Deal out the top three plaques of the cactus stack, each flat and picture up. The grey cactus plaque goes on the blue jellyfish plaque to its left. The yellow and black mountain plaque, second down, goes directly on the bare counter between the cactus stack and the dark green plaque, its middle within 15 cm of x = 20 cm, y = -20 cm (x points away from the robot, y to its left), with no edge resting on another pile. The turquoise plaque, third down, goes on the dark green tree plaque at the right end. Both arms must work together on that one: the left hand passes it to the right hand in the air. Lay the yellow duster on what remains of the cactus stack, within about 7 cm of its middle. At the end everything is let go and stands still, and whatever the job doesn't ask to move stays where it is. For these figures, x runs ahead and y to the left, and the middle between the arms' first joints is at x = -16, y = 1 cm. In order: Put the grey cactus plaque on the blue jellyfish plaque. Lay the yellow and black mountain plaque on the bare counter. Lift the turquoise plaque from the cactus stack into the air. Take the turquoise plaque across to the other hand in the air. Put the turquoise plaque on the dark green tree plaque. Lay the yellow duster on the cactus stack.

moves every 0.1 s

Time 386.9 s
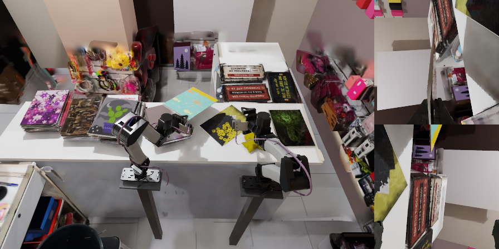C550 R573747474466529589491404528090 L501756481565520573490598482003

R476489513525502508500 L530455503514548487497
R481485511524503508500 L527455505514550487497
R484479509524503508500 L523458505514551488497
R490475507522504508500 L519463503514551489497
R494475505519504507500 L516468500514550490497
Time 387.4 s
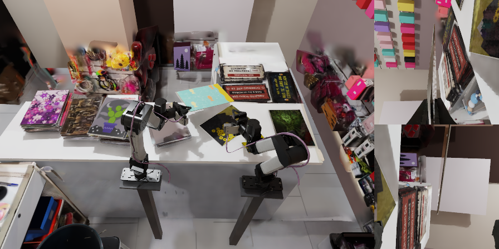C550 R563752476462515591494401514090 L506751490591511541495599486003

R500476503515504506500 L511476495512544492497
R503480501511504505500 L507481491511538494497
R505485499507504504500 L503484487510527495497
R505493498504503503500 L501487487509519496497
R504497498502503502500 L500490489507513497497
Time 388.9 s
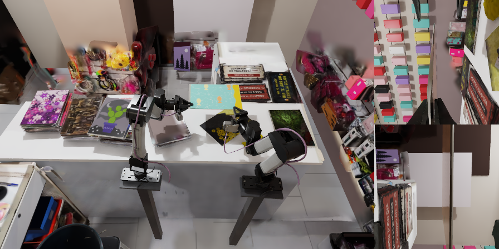C550 R563746477465501594499400501090 L509744490600500499500600499003

L500502501
L500502501
hold
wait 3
R499501517500500499460
R499501535500500499460
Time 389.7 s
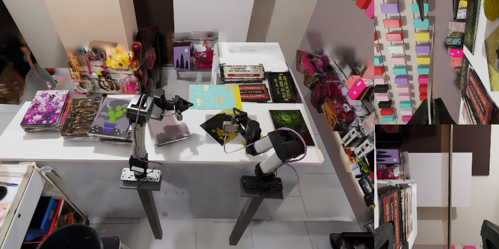C550 R563747479465503594499400502060 L509744490600500500500600499003

R498499541500499499460
R499493536503499500460
R498491519503498501460
R498500509500498500479 L500500497
R499508505498499498500 L501499495
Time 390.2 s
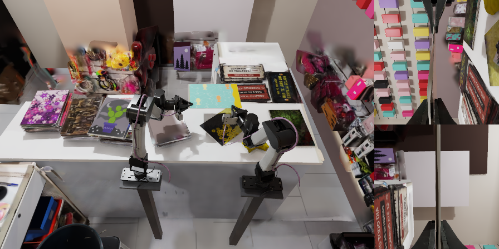C550 R563744489466499594501400499003 L509745491600500503500600499003

R499508504498499498500 L501499495499503500497
R499508504498499498500 L501499496499503500497
R499508504498499498497 L501499496
R499507504498499498497 L501499496
R499507503498499498497 L500499496
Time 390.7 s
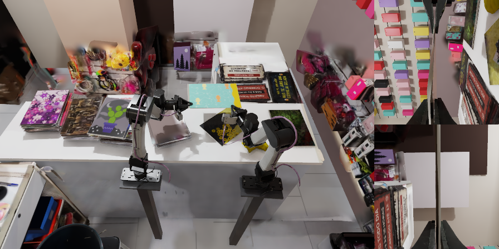C550 R562744489465499594501400499003 L508745492600500504500600499003

R500507501498500498497 L501499496
R500507500498500498497 L501499496499503500497
R500506500498500498497 L501499496499503500497
R500506500498500498497 L501499496
R500506500498500498497 L501499496
R500506500 L501499496
R500505500 L501499496
R500505500 L501499496
R500505500 L501498497
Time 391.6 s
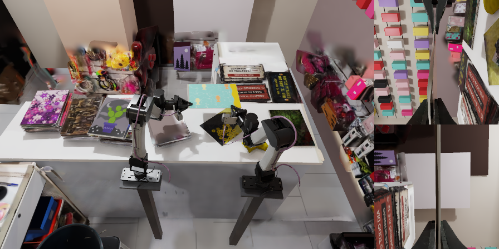C550 R562745490464499593502400500003 L508745492600500503500600498003

R501504500 L501498497
R501504500 L501498497
R501503500 L501498498
R501503500 L501498498
R501503500 L501498498
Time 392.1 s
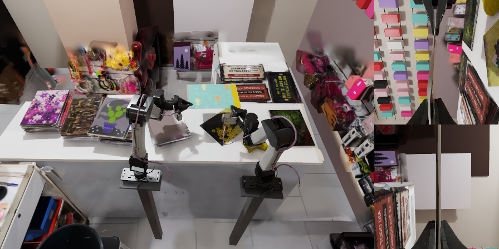C550 R562745490464500593502400501003 L508745491600501502500600498003

R501503500 L501498499
R501502500 L501498499
L501498499
L501498499
L501498499
L501498499
L501498499
L501498499
R498500502500500498523 L501498499
R496500504500500498523
R491499510500500501516 L501498500503500500497
R487489516502501507500 L498498509506494500497
R489487513502501509500 L497498514507492500497
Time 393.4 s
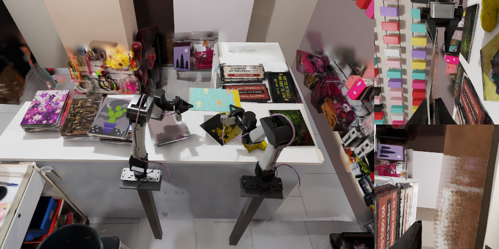C550 R561750493465507593490401504025 L509745488600501495499600491004

R491485506503500510500 L497498512507492499497
R494484501503500511500 L498497510506494499497
R494485500503499511500 L498497510505494499497
R493485499503499512500 L498498509505494500497
R493486499503499512500 L498498509504494500497
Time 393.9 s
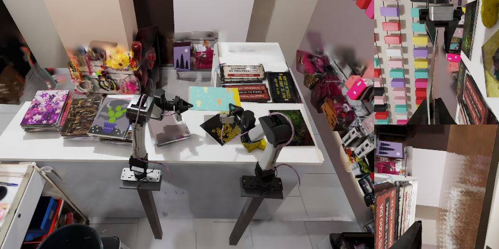C550 R561749494467506594490401503025 L509745488600501496499600496004

R494486499502499511500 L498498508502495500497
R495487499502498510500 L499498507500495500497
R497488499502498509500 L499499506500496500497
R498490499502499507500 L500500505499497500497
R499492499502499505500 L500501504
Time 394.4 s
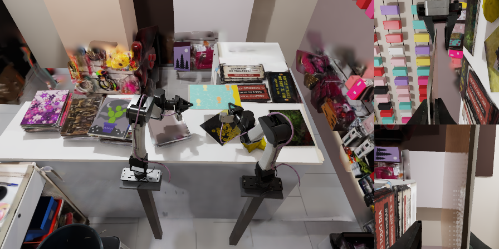C550 R559747494466503594498400502025 L509744490600500499500600499004

R500494500 L500502502
R501496500 L500503500
R501497500 L500503499
R502497500 L500503498
R502498500 L500503497
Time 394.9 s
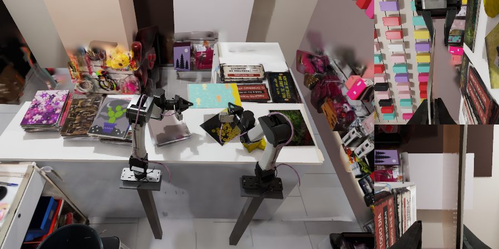C550 R559747494465502593500400502025 L509744491600500501500600499003

R502498500 L500502497
R502498500 L500503498
R502498500 L500502497
R502498500 L500502498
L500502498
L500502498
L500502499
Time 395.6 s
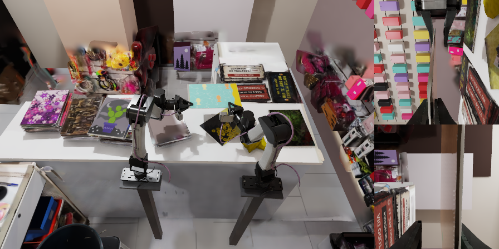C550 R559746494465501593500400501025 L509744491600500501500600498003

L500502499
R500500500500500499474 L500502499
R500500500500500499474 L500502500
R500503500498500499491
R500506500498500497500
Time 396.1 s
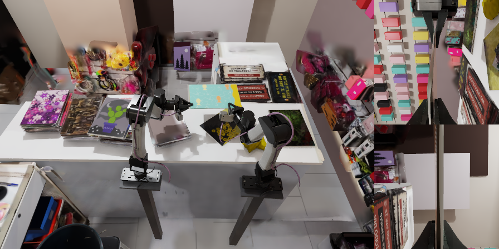C550 R559745494465499593502400499003 L509744490600501500499600498003

R500506500498500497500
R500506500498500497500
R500506500498500497497
R500506500498500498497
R500506501
R500506501
R500505500
R500505500
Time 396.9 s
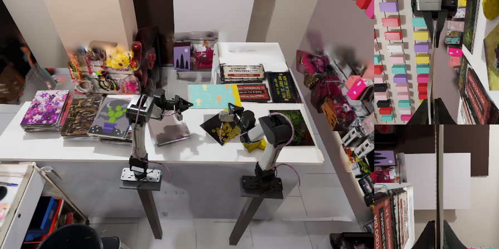C550 R559745494465499593501400500003 L509745490600501500499600498003

R500505500
R500505500
R500505500
R500504500
R499504500
R499504500
R500504500
R500504500
R500504500
R500504500
R500504500
R500504500
R500503500
R500503500
R499503500
R499503500
R500502500
R500502500
R500502500
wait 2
L500499500500500500540
L500499500500500500540
L500500500502500500540
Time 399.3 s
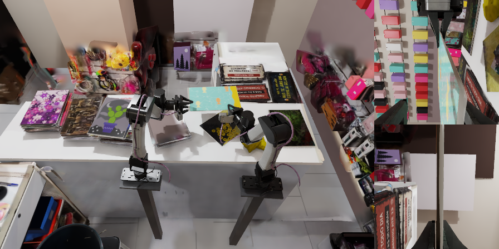C550 R559748494464504593497400503003 L509745490600501500499600494042

R501492500502501503497 L500500499504500500540
R501491500502501503497 L500500499504500500540
R501487500503501505497 L500501500503500500521
R501483500505501507497 L500502500503499500505
R501482500505501507497 L500502500
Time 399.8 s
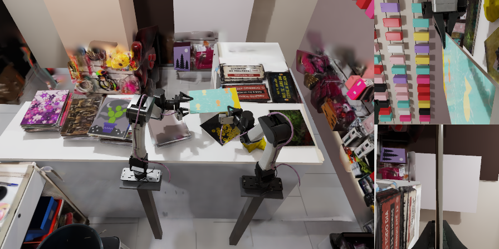C550 R559750494464508593493400506003 L509744490600500499500600497089

R500482500505500507497 L500502500
R500483501505500506497 L500503500
R500483501505500506497 L497504500
R500483501505500505497 L494504500
R502484501505501505497 L481504500496497501500
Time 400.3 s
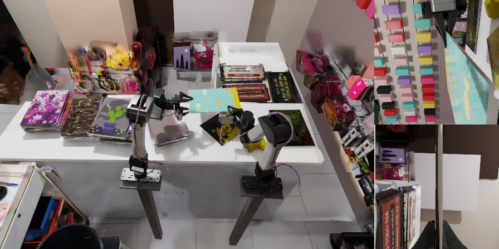C550 R559750494464506593496400505003 L508743490600499500501600502089

R504485501504502504497 L468504499495495502500
R516488501503508503497 L448502495492486503500
R529491500502514502497 L436502491489480504500
R551494501500525501497 L429500487485469505500
R568496502499533501497 L427500489483461506500
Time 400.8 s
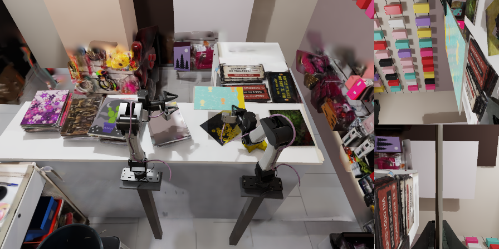C550 R564748493473504596498400504003 L488737489598501522498600502089

R581498502497539501497 L426504489479455506500
R587503501496543500497 L424509492476451505500
R589508496494545501497 L422517493473449503500
R589512492493545501497 L420523493470447502500
R587515485493545502497 L418527492469447500500
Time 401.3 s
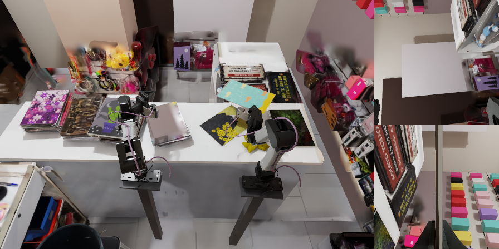C550 R598749493528509596501400509003 L455725484560511579493599491089

R584514479495545503497 L416527491470446499500
R579517473495545504497 L414521490472446499500
R576522470495545504497 L413516487475445499500
R573528468495545505497 L417514486477448499500
R570530466496543505497 L422513484479450499500
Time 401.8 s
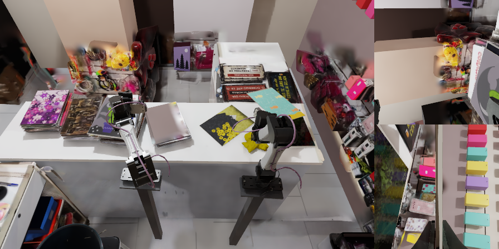C550 R625756484569516570510401512003 L427722480504527596501596473089

R560535468498538506497 L435515486482458498500
R551538471501533506497 L446516487485465497500
R535541478503525506497 L465516490489477496500
R525539484505518505497 L479514492493486496500
R515527491507512503497 L490511495496492496500
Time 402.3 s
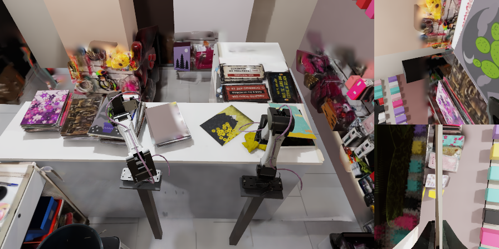C550 R643775473589525539523403510003 L409724477468540586512592462089

R510517497508508501497 L494509497497495496500
R506505500507506499497 L496510499497497496500
R505499500505505499497 L497510500497498496500
R505497499503505499497 L498507500498498497500
R505497499502505499497 L499504500
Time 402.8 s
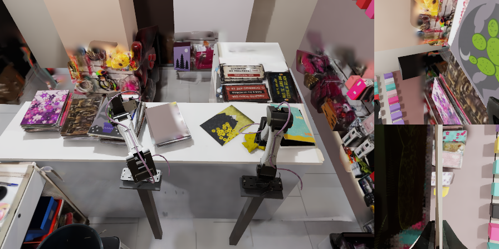C550 R644778473589525538525403505003 L408725476466542584515591461089

R505498499501504498497 L500503500
R505498499501504498497
R504500498500503499497
R503502498499503499497
R501503498
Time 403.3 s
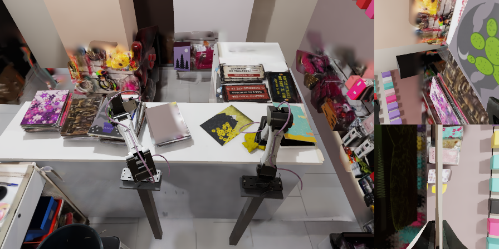C550 R646777473591522535523403501003 L408725476466542584516591461089

R500503499
R500502499
hold
hold
R499502500498499503540
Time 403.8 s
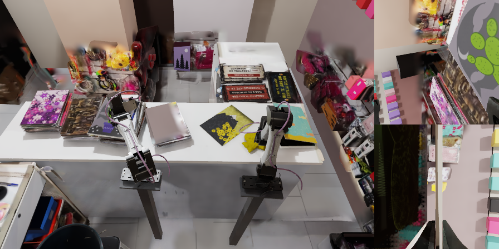C550 R646777473591522534523403502003 L408725476466542584516591461089

R498502500496499506540
R497504500493498510540
R496503500492497514540
R494508499488496519540
R492515497485496522521
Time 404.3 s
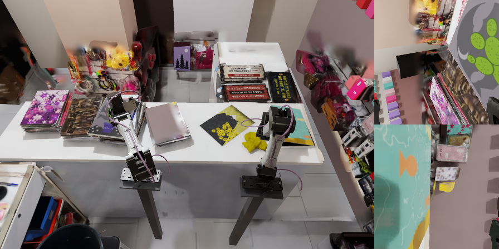C550 R646774474589533533534406503087 L408725476466542584516591461089

R490521494482495525500
R488524491480495526500
R485525488480494526500
R482523486481494526500
R477513484483495522500
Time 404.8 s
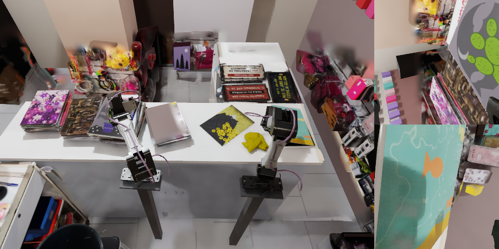C550 R645778475577558528555418516089 L408725476466542584516591461089

R474503483485496519500
R470484480489496515500
R467469477491497511500
R460462475490497514500
R457463471488498518500
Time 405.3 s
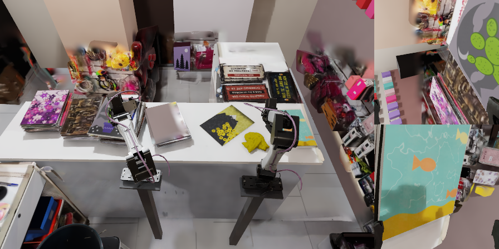C550 R636764473568567528565426519089 L408725476466542584516591461089

R450479466483500527500
R443494459479500535500
R434517456475501543500
R427531454473501548500
R428544457473501547500
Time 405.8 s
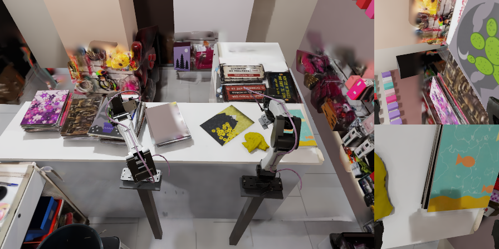C550 R620760469539590518587458524089 L408725476466542584516591461089

R430548460475500544500
R441541465480500536500
R450535470485500529500
R463524473488499521500
R473515477490499515500
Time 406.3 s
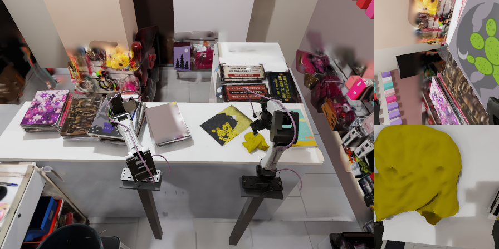C550 R606772463509599505596490526089 L408726476466543584516590461089

R480508481492498510500
R484507481491498508500
R485507480491497507500
R486507479491497507500
R488506480491498506500
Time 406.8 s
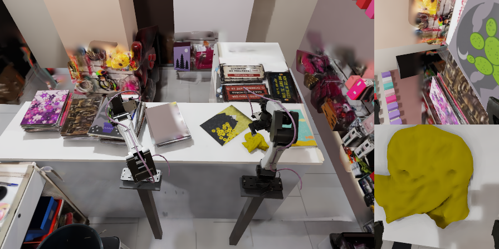C550 R603773462504600504596495526089 L408726476466543584516590461089

R492503484493498504500
R495501490495499502500
R498500494497499501500
R500500497
hold
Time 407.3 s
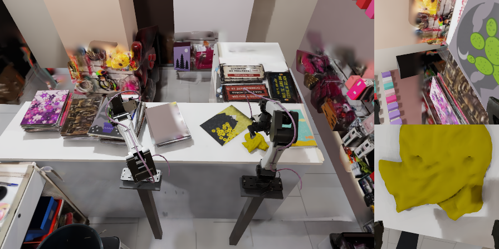C550 R601774459500600498596500527089 L408725476466542584516591461089

hold
R502500501
R502500502
R501500502
hold
R501499502
R501499502
R501499502
R501499502
R500511501
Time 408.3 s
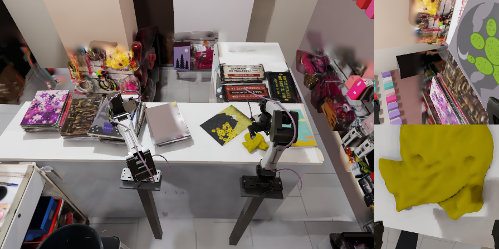C550 R601774459500600498596500528089 L408725476466542584516591461089

R499522501
R498535500
R498541500
R498535504
R499527507504500499500
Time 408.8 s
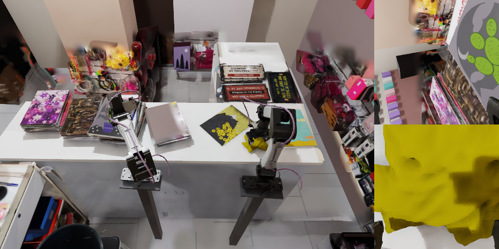C550 R601787457500600495596501528089 L408725476466542584516591461089

R500517509505500499500
R500512507504500499500
R499508505503501499500
R499506502
R498505500
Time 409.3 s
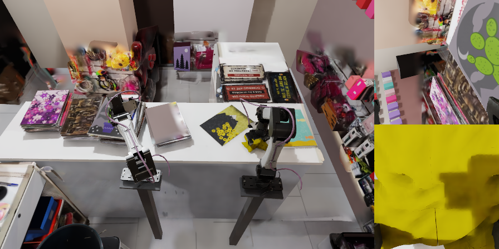C550 R601790459501600499596499528089 L408725476466542584516591461089

R498505499
R498505498
R498505498
R498504498
R498504498
R498504498
R498504498
R498504498
R498504498
R498504498
R498504498499500501460
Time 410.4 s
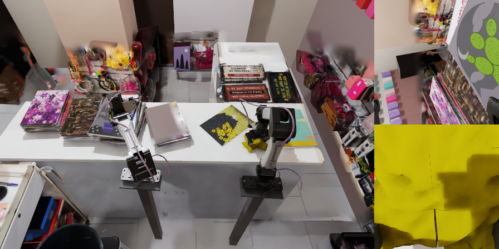C550 R601790459502600499596499528089 L408725476466542584516591461089

R498504498499500501460
R499504497499500501460
R498509494498500501460
R500512493497500500460
R500516491496500500475
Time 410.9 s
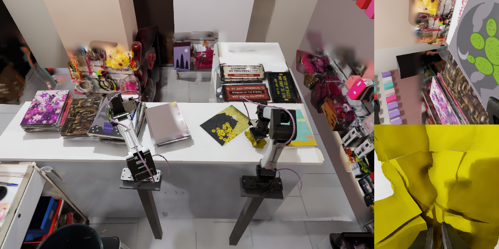C550 R600786461500600503596499528003 L408725476466542584516591461089

R500517490495500500493
R500516489494500500500
R500515489494500500500
R500515489494500500500
R500515489494500500500
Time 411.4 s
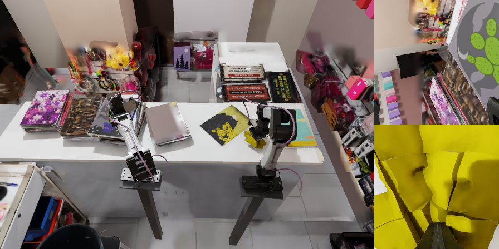C550 R600786461501600503596498528000 L408725476466542584516591461089

R500515489494500500500
R500515489494500500500
R500514489494501500500
R500514489494501500500
R500514489494500500500
R500513489495500500500
R501512489495501500500
R501507489495501500500
R501502489495501500500
R501492489495500500500
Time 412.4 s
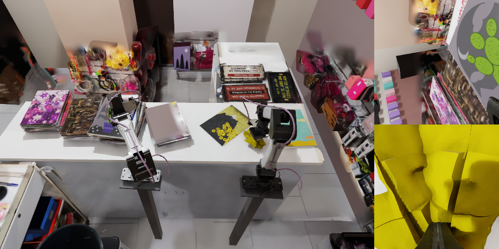C550 R600786461500600503596499528000 L408726476466542584516591461089

R501481491495501499500
R501473491495501499500
R501468494497500499500
R501473497
R501479497
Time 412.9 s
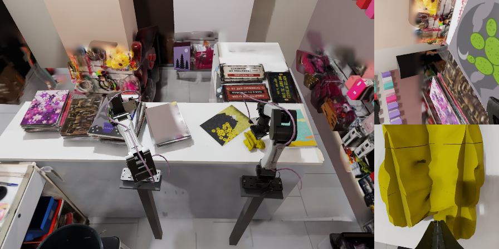C550 R600781459500600498596501528000 L408726476466542584516591461089

R501485497
R501488499
R501488501
R502488502
R502489502
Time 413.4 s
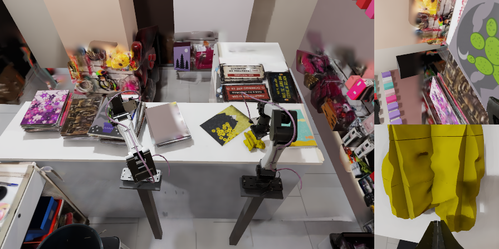C550 R600779458500600497596501528000 L408725476466542584516591461089

R501493502
R501497500
hold
hold
hold
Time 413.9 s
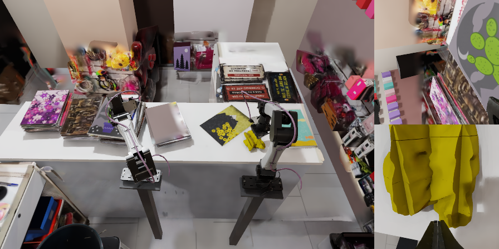C550 R600777458501600499596500528000 L408726476466542584516591461089

hold
R500501501500501500540
R499501501500501501540
R498502501500500501540
R498503501500500501540
R497504501500500501540
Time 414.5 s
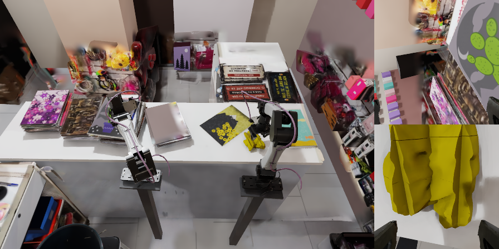C550 R600777458501600499596500528074 L408726476466542584516591461089

R496505501500501501523
R496506501500501501507
R496508501
R496514500
R496519499
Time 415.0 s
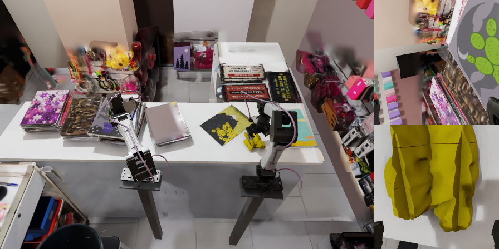C550 R600777460501600500596499528089 L408726476466542584516591461089

R497528497
R498535496
R498533497
R498528499
R498519500
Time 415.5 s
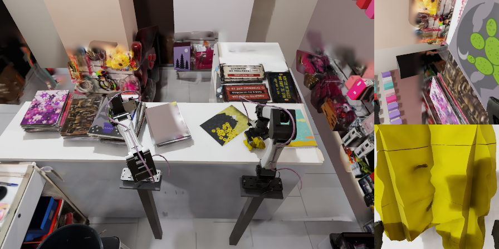C550 R599786459501600499596499528089 L408726476466542584516591461089

R498514499
R498511497
R498511495
R498511494497500501500
R498509494497500501500
